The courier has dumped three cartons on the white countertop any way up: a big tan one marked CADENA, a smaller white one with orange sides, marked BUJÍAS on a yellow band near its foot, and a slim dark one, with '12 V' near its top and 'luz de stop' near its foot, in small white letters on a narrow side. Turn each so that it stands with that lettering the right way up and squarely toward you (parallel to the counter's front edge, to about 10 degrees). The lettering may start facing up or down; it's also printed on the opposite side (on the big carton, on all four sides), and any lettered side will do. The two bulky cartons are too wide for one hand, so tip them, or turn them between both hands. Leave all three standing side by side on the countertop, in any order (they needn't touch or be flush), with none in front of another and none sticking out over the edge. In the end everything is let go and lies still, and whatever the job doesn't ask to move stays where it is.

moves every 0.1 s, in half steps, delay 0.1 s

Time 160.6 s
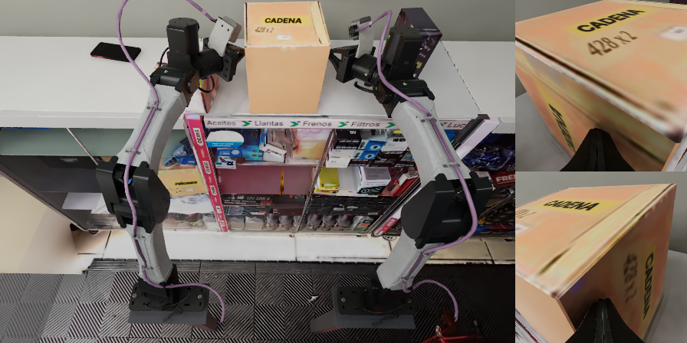C558 R541613414440519578580516558000 L486614415569524568570504428000

R496494496 L504494498
R496494496 L504496498
R496494496 L504498500
R487496491502494502500 L511500493500506500500
R477498488500490502500 L519502488500508498500
R462500481498484504500 L533506481498514498500
R448504474496476504500 L548510474496520498500
R441504467496474504500 L548510474496520498500
R435502461496470504500 L550512474496522498500
R430500451496470504500 L546512474496522498500
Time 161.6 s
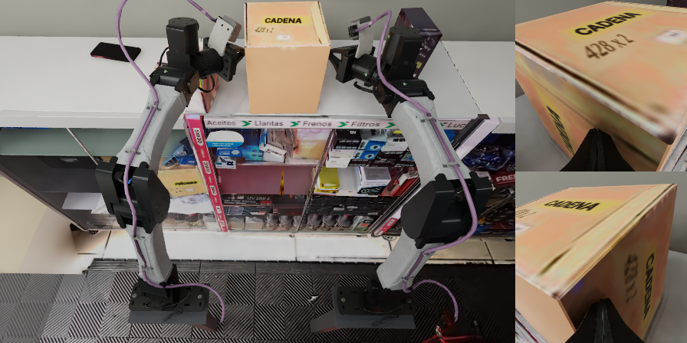C558 R541613414440519578580516558000 L487614414570523568569504428000

R423498440496468504500 L540510473496522498500
R416498429496472500500 L536508471498522496500
R411498417496476498500 L530508470498524496500
R406498409496480496500 L525506468498526496500
R406498407496480496500 L527506468498528496500
R413500413496484494500 L533506465498532496500
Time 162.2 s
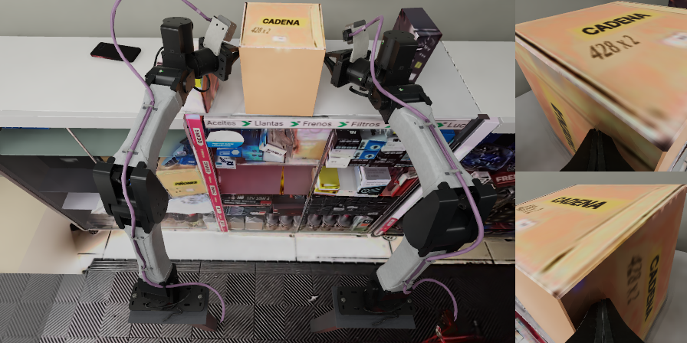C558 R537613409442520579581513556000 L483614415570523568569503428000

R419500418496488494500 L539506463500534496500
R424500424497490492500 L543504462500536494500
R426500428499492492500 L547504462502538494500
R429502436501494492500 L549504464502540494500
R433502441501496492500 L553504466504544494500
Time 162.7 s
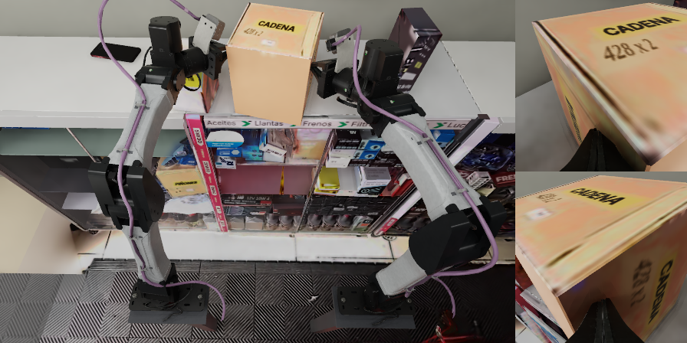C558 R528612399447524581584510553000 L477613415570522568569501428000

R436502449503498492500 L556504467504546494500
R438504457503500492500 L560504471505546492500
R441504463504502494500 L562504477505546492500
R439506467504502494500 L563502481507546491500
R435506471504502494500 L561502485507546491500
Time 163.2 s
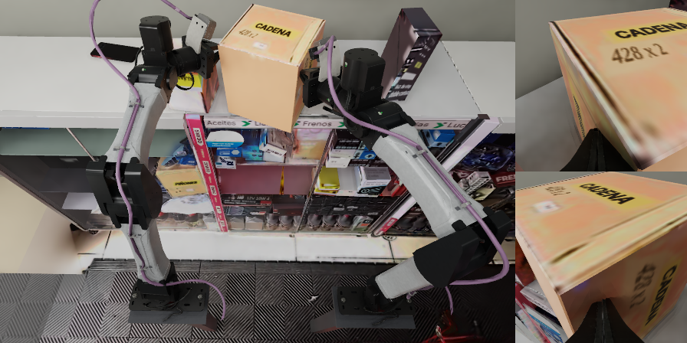C558 R522612393456526586589503545000 L474613416574520565566500425000

R434506473504500494500 L561502487507544491500
R434506477504500496500 L561504487505544492500
R434506481504498496500 L561504485505542492500
R437506487502496498500 L561506483504538494500
R439508493502494498500 L559506483504536494500
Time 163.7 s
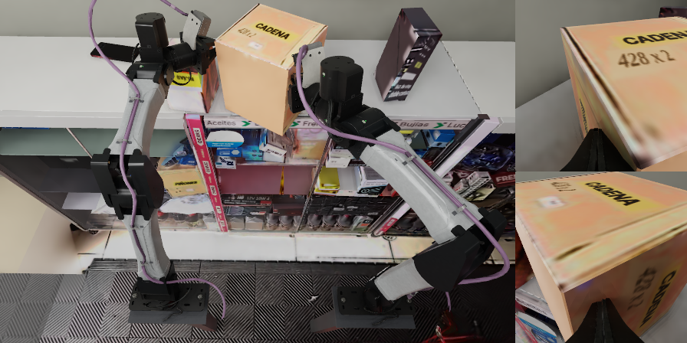C558 R517612390467526591594497535000 L472613420579515559560501420000

R440510499502494500500 L559508485504534496500
R438510499502494500500 L557508487504534496500
R442512501500490502500 L557510483504532496500
R440512503500488502500 L555510484502530496500
R442514503500488502500 L555512484502530496500
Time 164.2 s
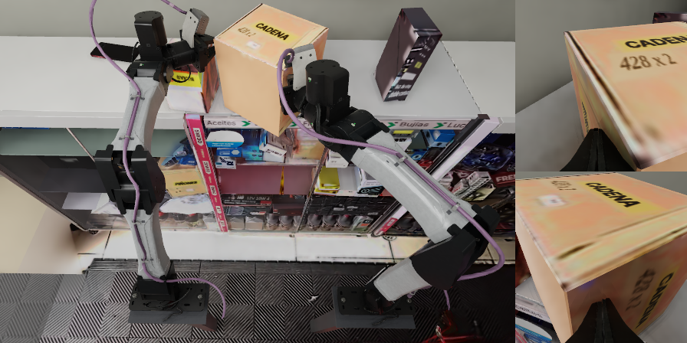C558 R515612389474526593596493529000 L472613422582512556556501417000

R442514503500486502500 L555512482502528498500
R444514503500484504500 L557512479502528498500
R446514502498482504500 L556512477500526500500
R446514502498482504500 L556512477500526500500
R446514502498482504500 L554512478500526500500
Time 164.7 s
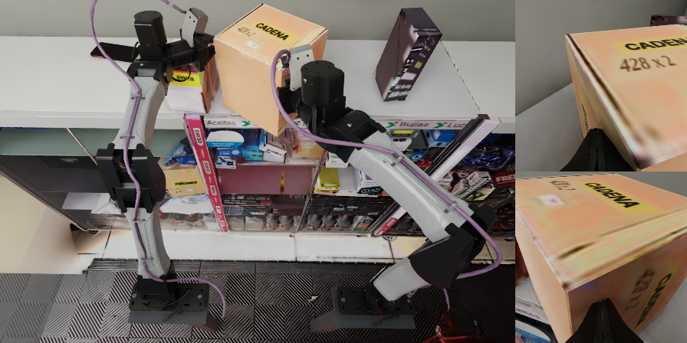C558 R514612389477525594596492526000 L472613423583511555555501416000

R448512502498482504500 L554512476500526500500
R448512502498482504500 L554514476500524500500
R448512502498480506500 L554514476500524500500
R456516502498484504500 L545514480498520500500
R462520501496486502500 L535516483496516500500
R488520499494496496500 L514518497494506500500
R514520497493506493500 L493522509494496500500
R544514494493516491500 L474524522494488502500
R572508494493526489500 L457526534494480502500
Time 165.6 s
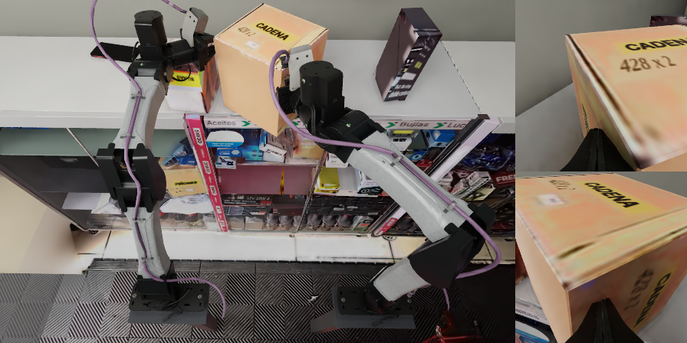C558 R514612389478525594596491525000 L472612423583510554555501416000

R572508496493526489500 L457528534494480502500
R578508502495528488500 L453528536494476504500
R585512509495530486500 L447528538492474505500
R594516521497524488500 L434524525491472507500
R599520530499516490500 L425518514491470509500
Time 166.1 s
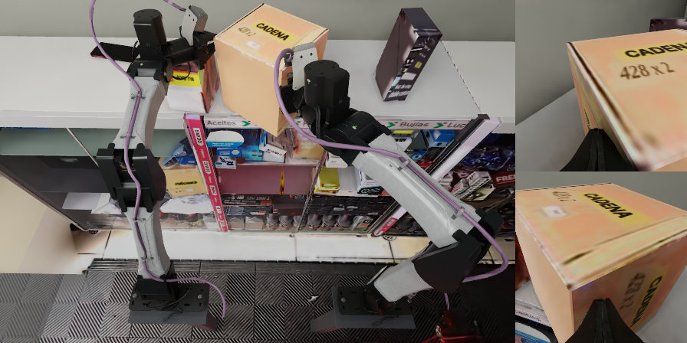C558 R515608386478523595597491525000 L472611423583508555555504416000

R614526545502506494500 L409516495491464515500
R619536557504496494500 L394522484489458519500
R596540546500496494500 L406544498483460517500
R586540549500492496500 L412562503479460518500
R580538552502486498500 L417586511475456518500
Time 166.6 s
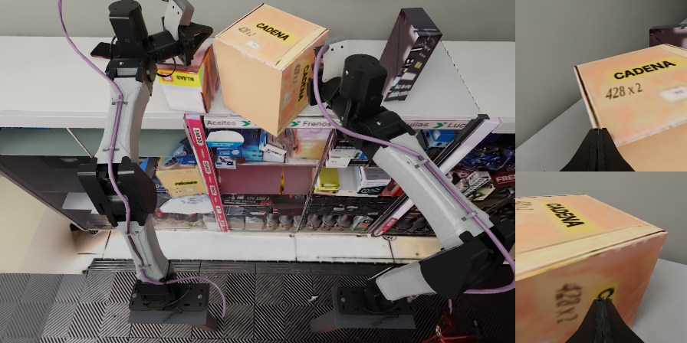C558 R530607394473515595595491529000 L466598413580506560558516420000

R580540552500490498500 L417604521469456517500
R589548563500490498500 L425598516473454518500
R580558572498486500500 L434588507478452520500
R574568572494486498500 L440588507478454520500
R579570582492486503500 L456584500480454522500
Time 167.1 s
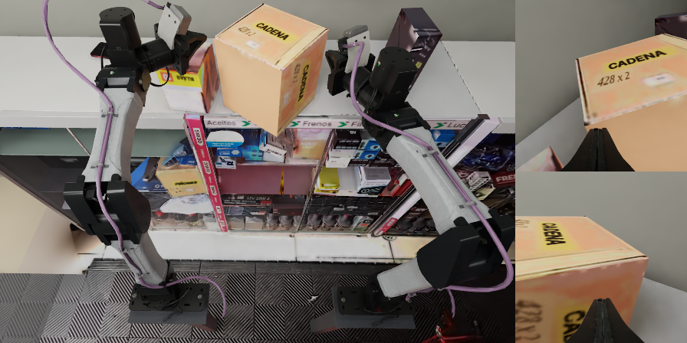C558 R539604402458504590590490543000 L463599405574510567564521426000

R577560582494482504500 L474588496482454524500
R574542576498484506500 L476598502480456522500
R570534575501484508500 L484596505482454524500
R562532571499482512500 L489594509484452523500
R560532567497484512500 L489596515484452523500
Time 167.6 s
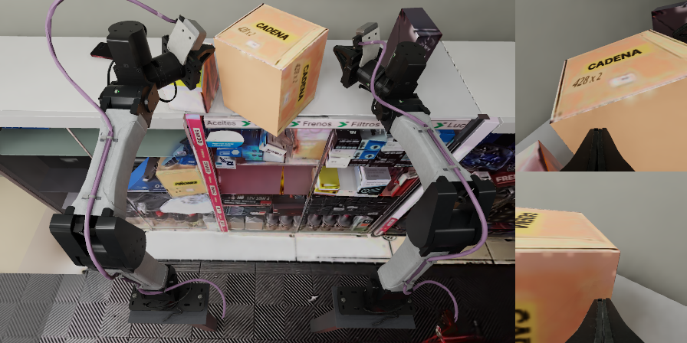C558 R545609415441498581580488558000 L470598393568513572567530432000

R557538566493484515500 L497592514484452525500
R551542564489484515500 L499588518486450527500
R547540560489486517500 L498590522486450527500
R539542557487486517500 L502594524486448527500
R534544553485486517500 L498594530486446527500
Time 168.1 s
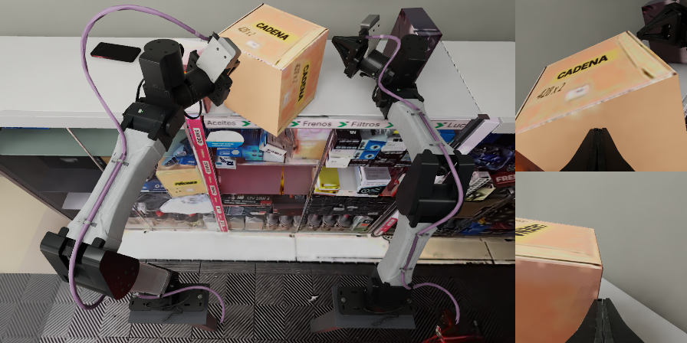C558 R545609423425488565566486574000 L484600384563514576568537437000

R534542553483488517500 L497592534484446529500
R532542548481490516500 L489590539484448529500
R534542543479494516500 L477586544484450527500
R531542542477498514500 L472586548484452527500
R531542542475502514500 L470588549482454528500
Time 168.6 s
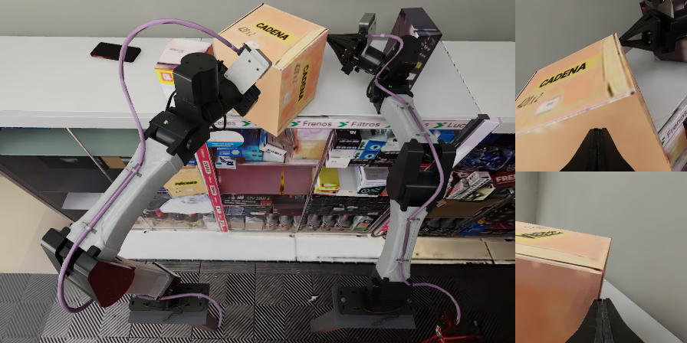C558 R541609426415481549552485584000 L496601378555515582572543445000

R529544542475504512500 L468588551482456528500
R529544542475504512500 L468588553482460526500
R527544542475504510500 L468588555480462526500
R523544542473504510500 L470588553480462526500
R521544540473504510500 L472586550482464526500
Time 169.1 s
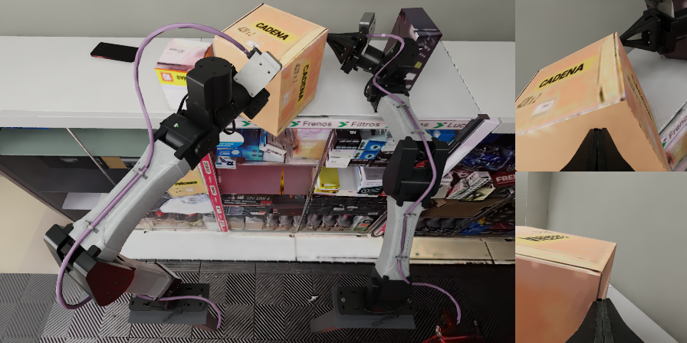C558 R541609427413478544547485587000 L499601378551515585573544449000

R519544541473504510500 L470590549480464528500
R521544538473506510500 L464590551480464526500
R521544538473508508500 L460590553480466526500
R523544538473510508500 L458590554480466526500
R523544538473510508500 L460590551480468526500
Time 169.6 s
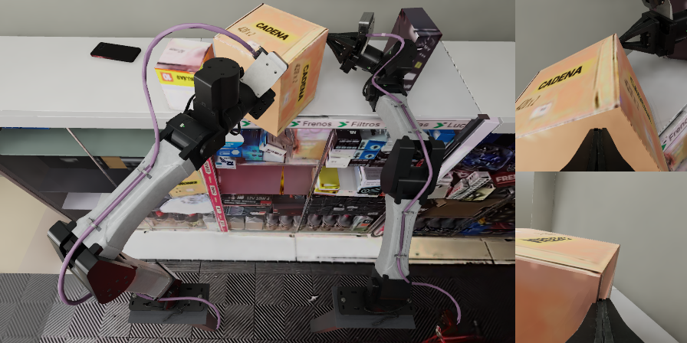C558 R540609427412477542546485588000 L500601377549515586574545450000

R523544538473510508500 L460590551480468526500
R525544538473510508500 L460590551480470526500
R523544536474510506500 L464582545482472524500
R523542534476510506500 L463558533487476517500
R523536530480510506500 L463530519495480510500
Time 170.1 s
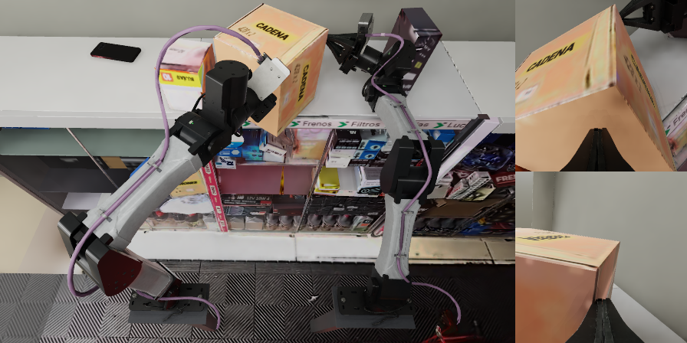C558 R540611428412478542545490588000 L500609381542525587573547451000

R522524524486510505500 L471510510498484504500
R519510516492508503500 L482506505500490502500
R513500509498506502500 L490504503
R510494503 L496504500
R510494501
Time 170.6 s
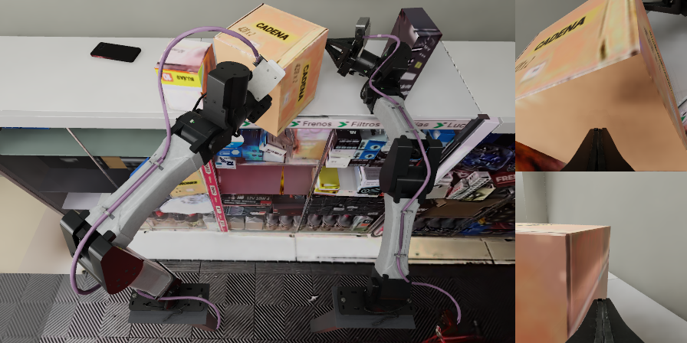C558 R541616432414480547549498587000 L495612383534528590575550456000

R506494500 L502496498
R502494496 L502492498
R500494496 L502490498
R498494496 L502490498
R498494496 L502490498
R498494496 L502490498
R498496496 L502490498
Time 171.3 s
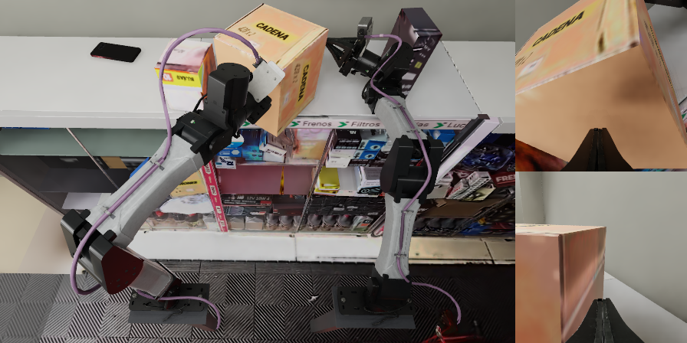C558 R542615432415480548549498587000 L495613383534528590575550456000

R498496496 L502492498
R498498498 L500492498
R498498498 L500494498
L500496498
hold
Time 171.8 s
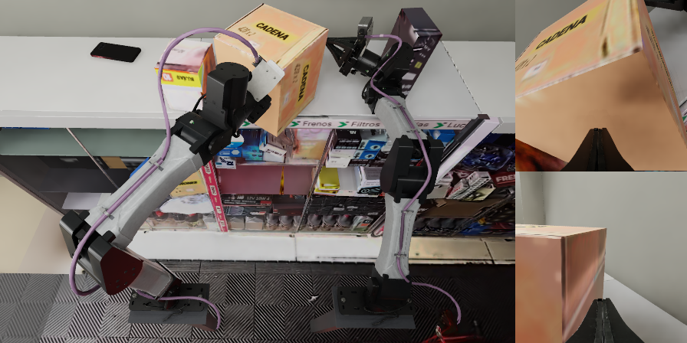C558 R542615432415479548549497587000 L495612383534527590575550457000

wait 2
R494496498 L502502504500502500500
R492496499502498498500 L503504508500504500500
R481492493506494496500 L515506515500510498500
R477488490507490493500 L526512518502514496500
R477490490505490494500 L527514516502514496500
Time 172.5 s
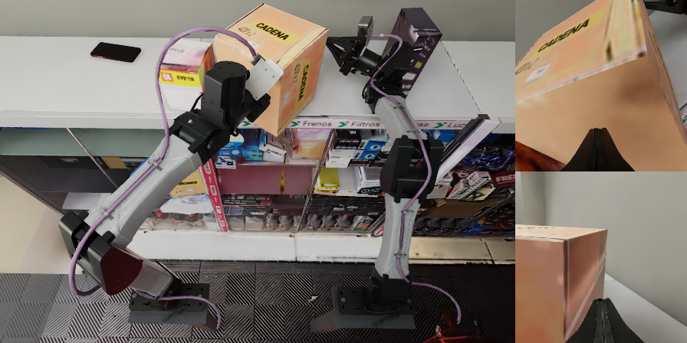C558 R542614431414479547549496587000 L495611384536526590575549456000

R475498490504490494500 L534518519500512498500
R477504490502492496500 L532524522498510500500
R479504490502492496500 L532526522498508500500
R479502488502492496500 L530520520500508500500
R481500489502494496500 L525512516500506500500
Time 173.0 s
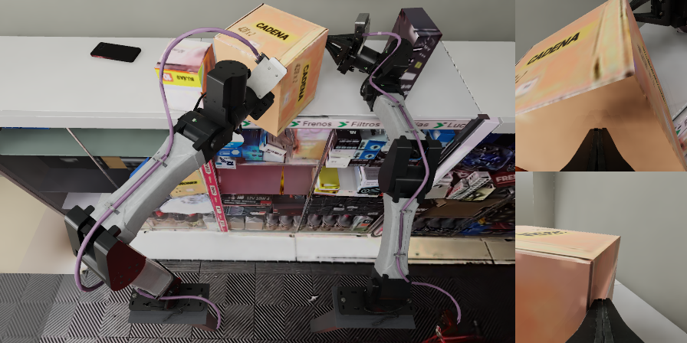C558 R538612429412479542544492589000 L499611385542523588574547453000

R483496487504496498500 L524510518500506500500
R480494482504496498500 L524510520500504500500
R478494482504496498500 L522506518
R480492482504496498500 L517502515
R480480480506494498500 L515500511
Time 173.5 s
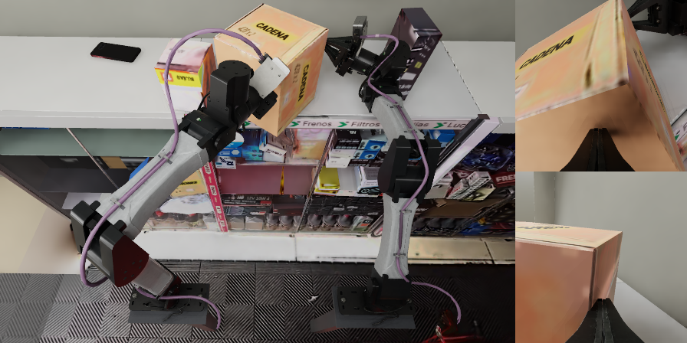C558 R538614429411480542544493590000 L501612387543522587574547452000

R482478479506494498500 L515498511
R482478479506496498500 L515500511
R484478479506496498500 L515500511
R484478479506496498500 L515498511
R484478479506494498500 L515500511
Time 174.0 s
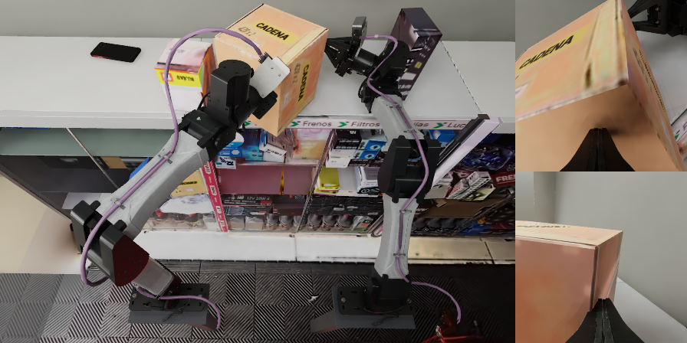C558 R538614429411480542544492589000 L501612387543523587574547451000

R486478481506496498500 L515500511
R486478481506496498500 L515500511
R487478483506496498500 L515500511
R489480483508494499500 L515500511
R489480483508494499500 L515500511
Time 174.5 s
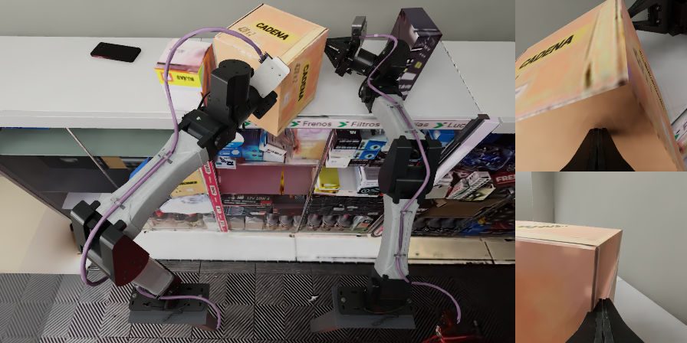C558 R537614429412481543545494589000 L501612387543523587574547452000

R489480483508494499500 L515500511
R482480477510490497500 L519502511
R474480470512486495500 L521506512502504500500
R460480457513480493500 L525512514500506500500
R447480446515474491500 L529518516500508500500
R447480444515472489500 L526520518500506500500
R447478440515472489500 L522520522500504500500
R451476438517474489500 L510520527500500500500
R455474435517474489500 L499520534500496500500
R454472427515478491500 L489518537498500498500
R451472420513482491500 L479518540498502496500
R449470410513484491500 L473516540495506492500
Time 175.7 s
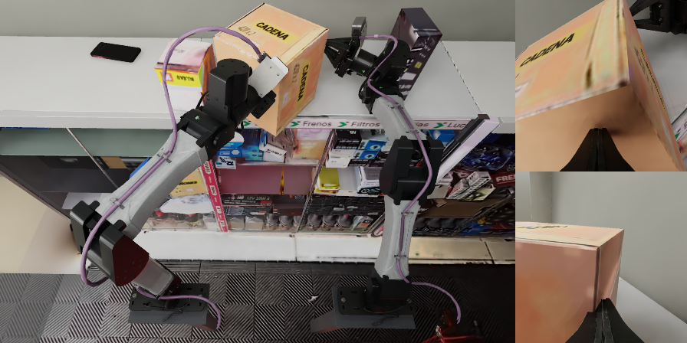C558 R538614428413481545546495588000 L499612388543523587574547451000

R444472406513486491500 L475516536495512490500
R438472407511486491500 L484516529493518489500
R439472411509490493500 L496516522493524487500
R439472415508492495500 L509514517493530485500
R443474420508494497500 L525512510493536483500
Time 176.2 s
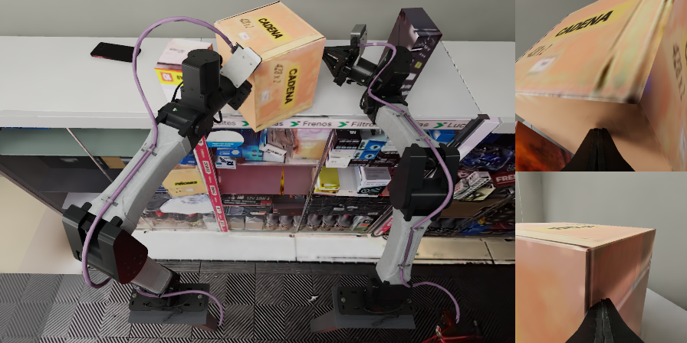C558 R535614417416484551552498585000 L484612395541524588577542452000

R444476426508498499500 L535512507492542481500
R446476432506500500500 L541512507490546481500
R447478434506502502500 L547510506490548481500
R445480436504502502500 L549510506490550481500
R445482438504504502500 L554508502490552481500
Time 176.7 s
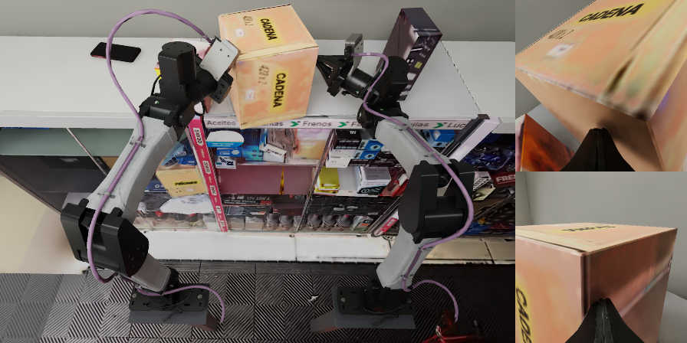C558 R531613409421486559560500580000 L477613399548524584577535446000

R445486442502506502500 L560508499490554479500
R445488446500506504500 L564506497490556479500
R448492450500508504500 L570506492490556479500
R448494456500508504500 L573504488490558479500
R451498462498510504500 L579502484488560479500
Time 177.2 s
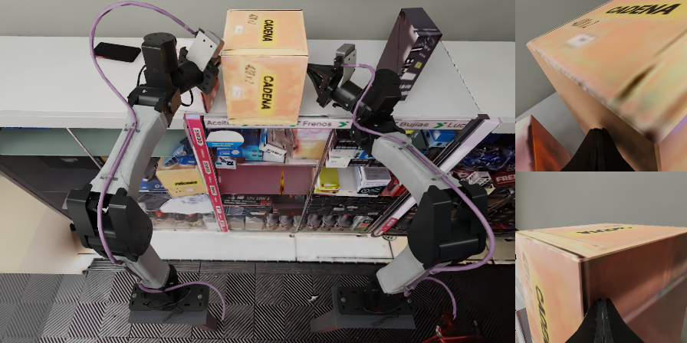C558 R525612399428487568568504573000 L471613406556523579575527439000

R451502468498510504500 L581500481488560479500
R454506472496510504500 L584500477488560479500
R456510479496512504500 L586500471490560481500
R457512485496514504500 L588498469490560481500
R457516489494514504500 L588496467490562481500
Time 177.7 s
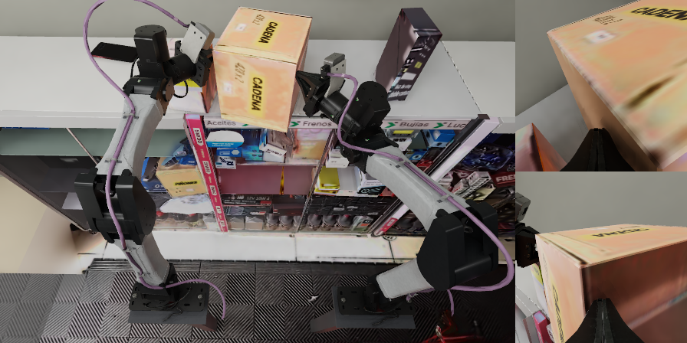C558 R518611391435487575575507566000 L469614413565520574571518432000

R459520493494514502500 L588494467488562481500
R462522497494516502500 L589494463488562481500
R462526499492518503500 L589492461488560481500
R462530503492518503500 L589492459488558481500
R460532503492516501500 L587492459488558481500
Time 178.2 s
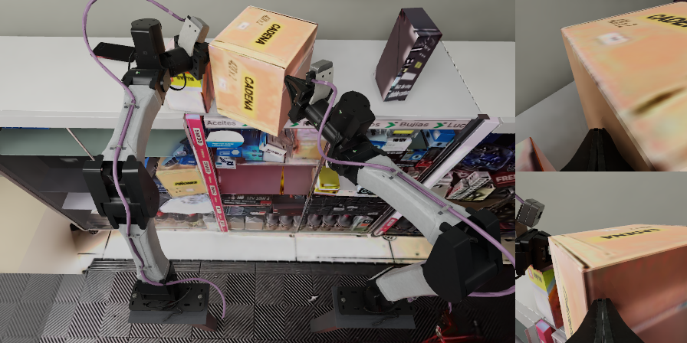C558 R512610387444486582581511557000 L468614418573517566565511425000

R458536505492514501500 L587492459490556481500
R458538507492512499500 L587492457491556483500
R463540511492510499500 L584492453493552485500
R465542515492508499500 L583492453495550486500
R465544517492506497500 L579492454495548488500
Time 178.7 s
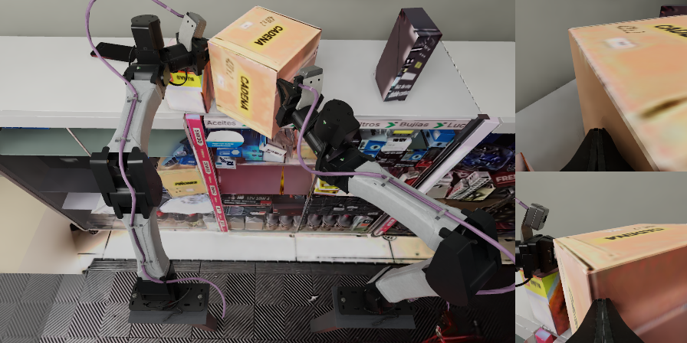C558 R508610383454486588587514548000 L470614421580514559559503419000

R463544519492506497500 L579492456495548488500
R464546523492506497500 L577492454495546490500
R466548527492506497500 L574494452495544490500
R473552532492508495500 L572494452495544492500
R500552548490516495500 L569496456497540492500
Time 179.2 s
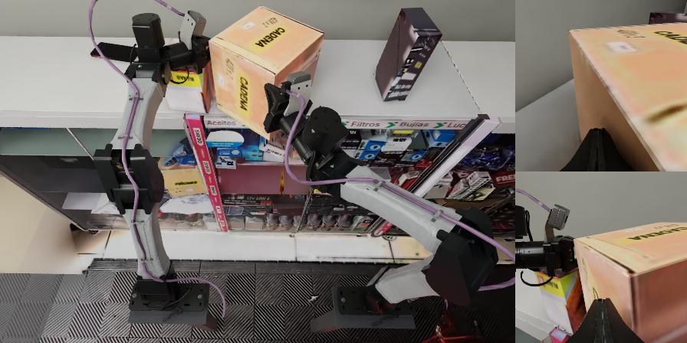C558 R500610378452485586585515550000 L471614422584511553554500416000

R514546553492518495500 L565500461496534494500
R519544557492520495500 L561504463496530494500
R521546557492520495500 L561504463496530496500
R519546557490520495500 L559504463496530496500
R519548557489518493500 L559506463496530496500
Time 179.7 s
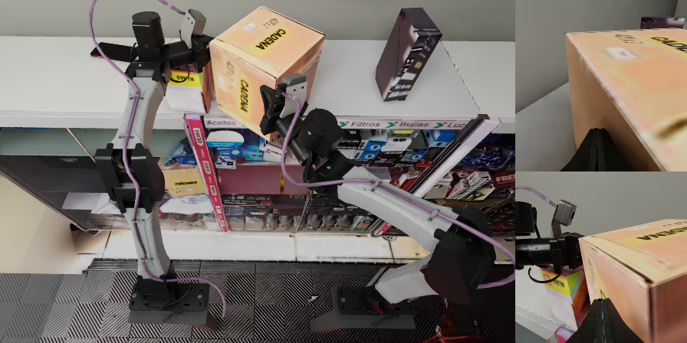C558 R499610378451484586585515551000 L472613421586510550551500414000

R516546549489516493500 L557506465496528496500
R515538535492512495500 L555506465496526496500
R507522517496506496500 L556506467496526496500
R505512508 L550506470496524498500
R502506504 L542506473496522498500
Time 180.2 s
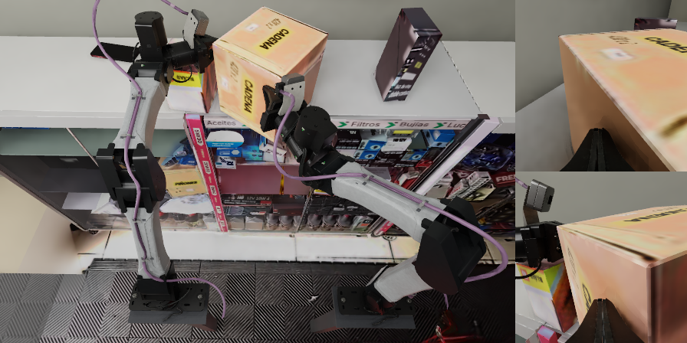C558 R501615384457489590589515544000 L475612420588509547547500412000

R498504500 L532506477496518498500
R496504498 L528504478496516498500
R496504498 L523506484496512498500
R496504498 L521506484496512498500
R496502498 L521506486496510498500
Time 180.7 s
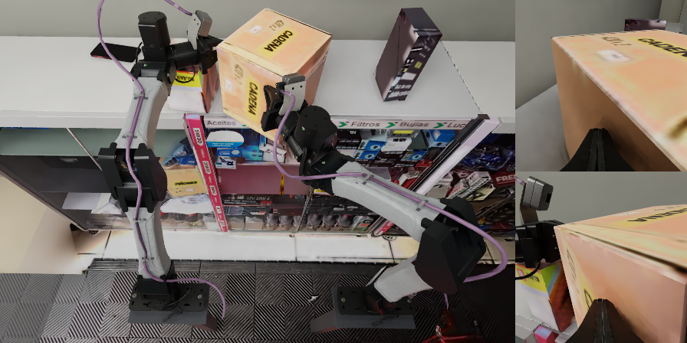C558 R501616385458489590589515543000 L477612419590509543543499410000

L519506486496510500500
L519506486496510500500
L519506488496510500500
R498502494 L510510495496504500500
R497502488 L502514502496500500500
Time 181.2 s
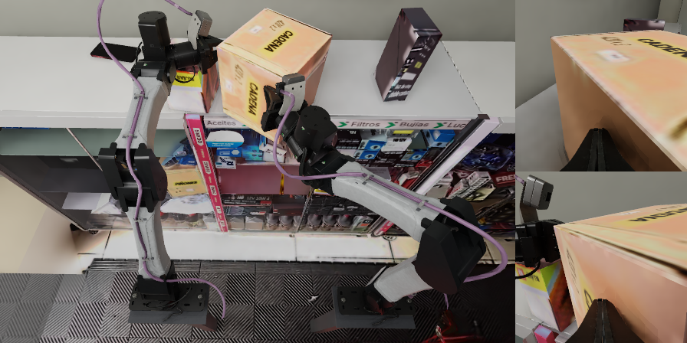C558 R501616385458489590589515543000 L477612418590509543543499410000

R496502478 L481520518494490500500
R495502468 L461524535494480502500
R495502462 L453522540496476502500
R501500464 L445520543498472504500
R515498459504500496500 L436514533503470508500
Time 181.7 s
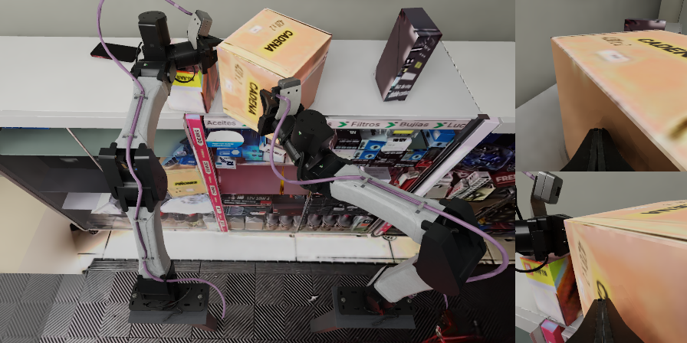C558 R499617382456490589588514545000 L477612419590509543544499410000

R522502452507498489500 L428508522509468511500
R533508439513494481500 L410504505516462519500
R539510431516490473500 L393488489524456524500
R547512434519488466500 L382468475537452531500
R552512444521488462500 L379460470543448535500
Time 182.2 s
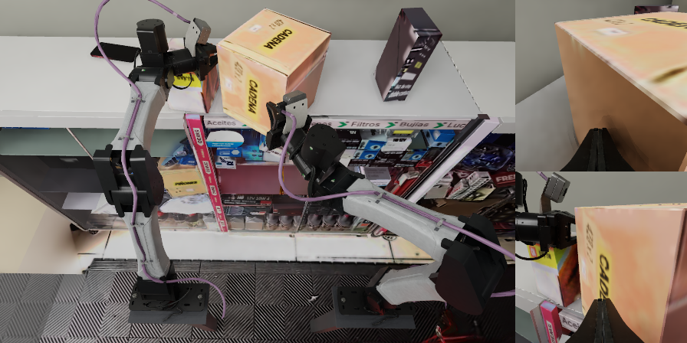C558 R503619373453491588588503547000 L473616417586513550550505413000

R559518465523492458500 L393474470543448539500
R565528483520494454500 L404490474539448541500
R568534503520496452500 L416506477537448541500
R571536512520496452500 L422512476535448541500
R545528506515494465500 L431508490527454532500
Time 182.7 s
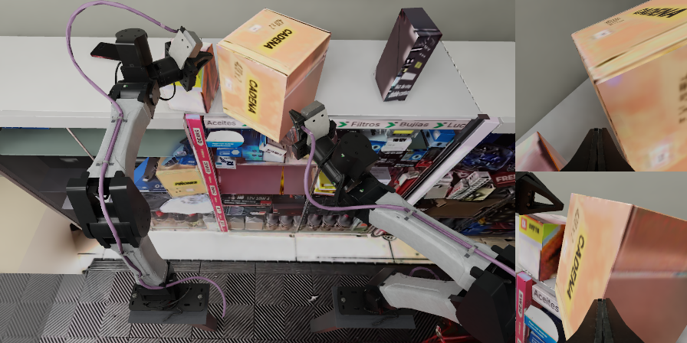C558 R517621370451492587585475546000 L464612406573514566559534427000

R539526511513492467500 L439504491527456532500
R542522519513492465500 L451508488529456532500
R546522522514496469500 L453516488522458528500
R547524532513498467500 L455512486525458530500
R539526539513494467500 L455508486526456530500
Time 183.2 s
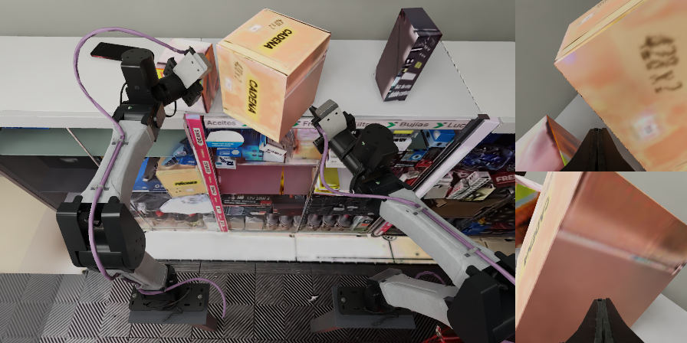C558 R530624377451496587578453542000 L465615399563515576560553440000

R539522541514494469500 L457514485523456530500
R544508549516494469500 L463516485523454530500
R538494551522492470500 L463516487525452532500
R536490551522492470500 L461520487523452530500
R535498555522490470500 L461522489521450530500
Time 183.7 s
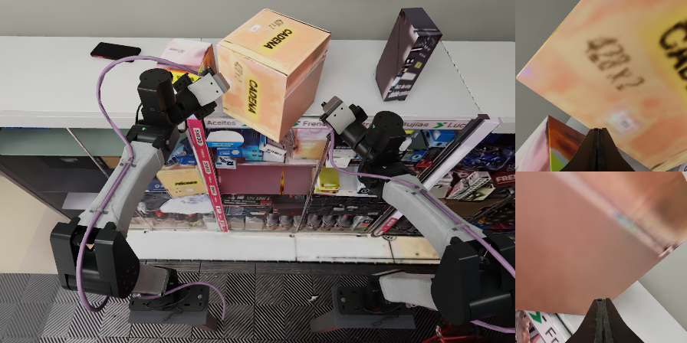C558 R540631388451502587567437539000 L470619392553514584555569453000

R533498558522488468500 L461520491521448532500
R528494554522488470500 L459518493521448530500
R527494556524486470500 L461522493519446531500
R523498560525484468500 L459524493521442532500
R518498553522484472500 L455520496518446529500
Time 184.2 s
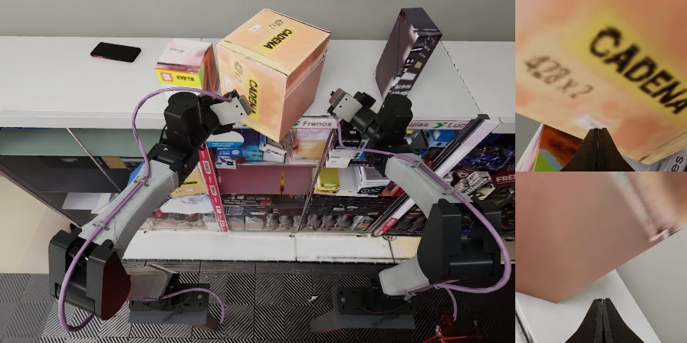C558 R548634402448505585552422536000 L478625386541514590546582467000

R515504557524480470500 L457522495517442531500
R511506559525476468500 L459522495519438533500
R506502544520480476500 L452516500516442527500
R500512544518476474500 L454528504512440529500
R493516543520472472500 L454538508509434531500
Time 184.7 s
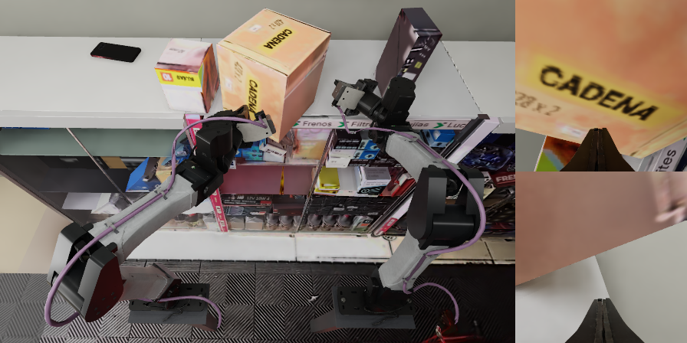C558 R552636415441505581533410529000 L487629380526510596535592481000

R486518553524464472500 L462548505507432534500
R484532549522462472500 L468552501505432536500
R473538536520458474500 L456548506503428536500
R464534527520456476500 L450538506505428534500
R457528516520454480500 L448524508504430528500
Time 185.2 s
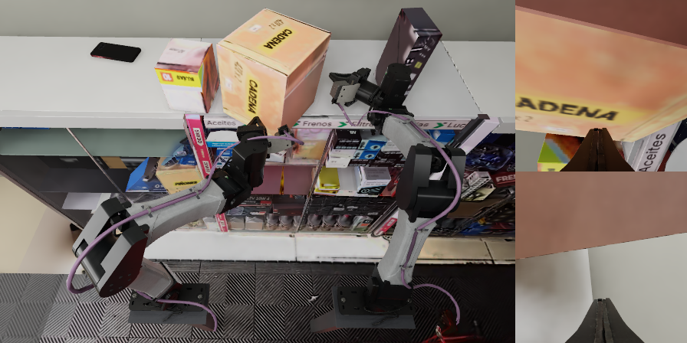C558 R550639427427504568512403519000 L495639378503510599518598489000

R456526508517456483500 L447508510506434522500
R462528499511462487500 L443496511505442516500
R467526495507468491500 L441496509505448514500
R467526493504472494500 L440500507503452512500
R467524495502476496500 L444502507501456512500
